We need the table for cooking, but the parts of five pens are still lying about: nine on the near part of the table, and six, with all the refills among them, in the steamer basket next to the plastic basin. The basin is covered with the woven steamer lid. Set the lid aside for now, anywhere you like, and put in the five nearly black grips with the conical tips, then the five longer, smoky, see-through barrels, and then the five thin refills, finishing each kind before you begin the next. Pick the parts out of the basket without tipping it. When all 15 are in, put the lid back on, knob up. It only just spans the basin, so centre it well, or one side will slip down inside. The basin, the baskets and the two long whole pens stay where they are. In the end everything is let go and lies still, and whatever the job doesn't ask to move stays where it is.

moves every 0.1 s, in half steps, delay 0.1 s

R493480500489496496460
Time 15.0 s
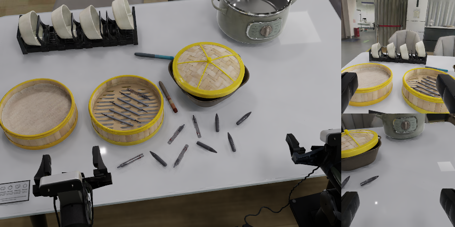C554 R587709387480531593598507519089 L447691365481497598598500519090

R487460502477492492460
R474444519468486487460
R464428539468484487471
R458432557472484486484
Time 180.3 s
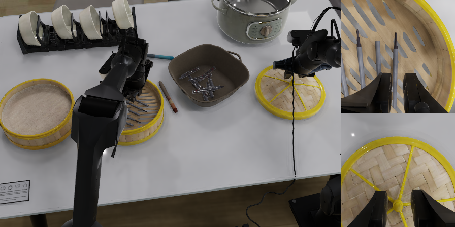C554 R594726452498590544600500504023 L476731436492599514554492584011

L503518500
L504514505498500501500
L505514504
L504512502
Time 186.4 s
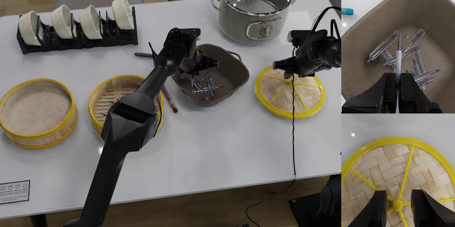C554 R594726452498590544600500504023 L519721452519589542598487483002

L520436520522500489499
L518440517518500491499
L511454512512500493499
L505472506508500497499
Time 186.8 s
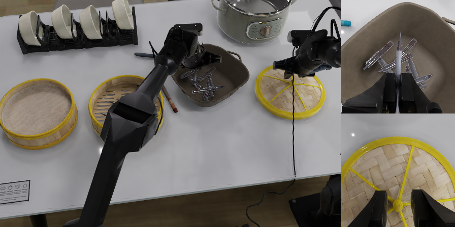C554 R594726452498590544600500504023 L521716454522585548597485481002

L501488504
L500496503
hold
hold
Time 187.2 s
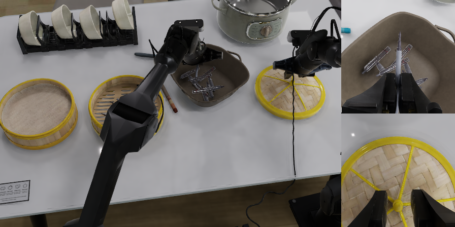C554 R594726452498590544600500504023 L522713455523583550597485481002

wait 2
L497516500498500501499
L497528500494500502499
L499546498492500503499
L497556500492500503499
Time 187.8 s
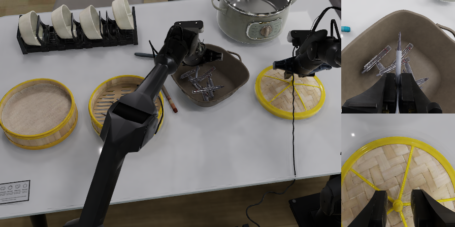C554 R594726452498590544600500504023 L522715455523584550597485481002

L497562500492500503499
L499550498495500504499
L499544498495500504499
L499538498494500502499
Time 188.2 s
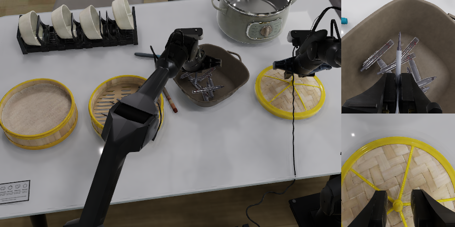C554 R594726452498590544600500504023 L522722455522585548597485482002

L499536498494500502499
L499536498495500504499
L499532498495500504499
L499526498
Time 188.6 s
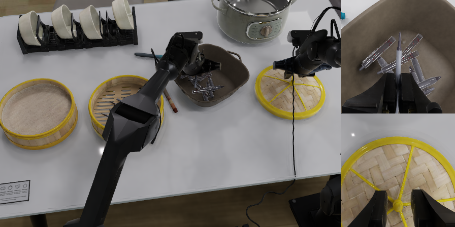C554 R594726452498590544600500504023 L522726455521586546597486482002

L500526497494502502499
L500526497492502503499
L499524498494502505499
L496518495492500503499
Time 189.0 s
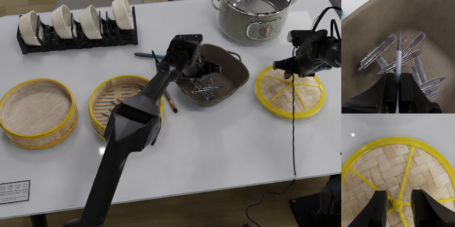C554 R594726452498590544600500504023 L522728455521587545597486482002

L497514492495500504499
L497510492497502502516
L498508494497502502516
L499504496497502502511
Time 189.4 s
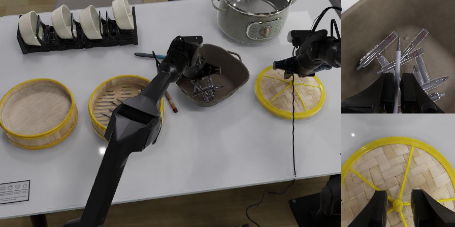C554 R594726452498590544600500504023 L522730455520588544598486483010

hold
L498502497
L498508497
L498508497
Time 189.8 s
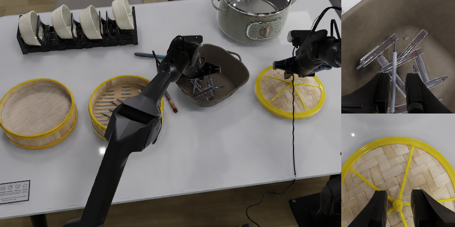C554 R594726452498590544600500504023 L522730455520588544598486482016

L499506498
hold
hold
hold
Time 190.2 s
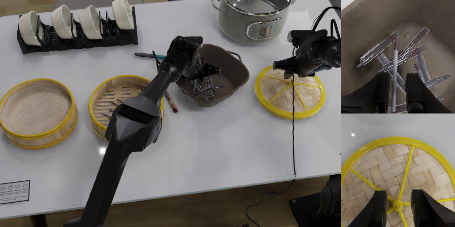C554 R594726452498590544600500504023 L521730454520588543598487482016

hold
L499482498500496497500
L497464500501492494500
L486430491499482488500
L474398485497472482500
L454400475492466483505
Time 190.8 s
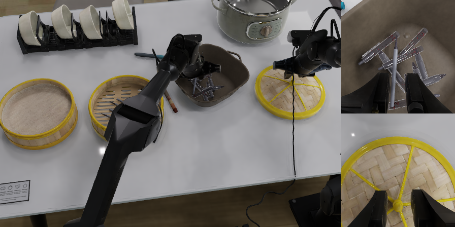C554 R594726452498590544600500504023 L521726453520588543598485486016

L438424464485464486505
L434456465483470490500
L428482461478470491500
L425496457477468492500
